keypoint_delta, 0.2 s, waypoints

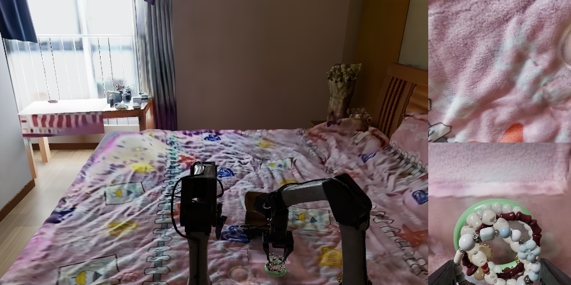R 221 811 980, 0 100 1, 100 0 -7, 56. L -30 722 995, 0 100 0, 94 0 -34, 92. Camera 897, 0 36 93, 100 0 0

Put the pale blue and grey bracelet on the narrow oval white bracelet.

R499504500508501497497500499 L501500500502501498494500502
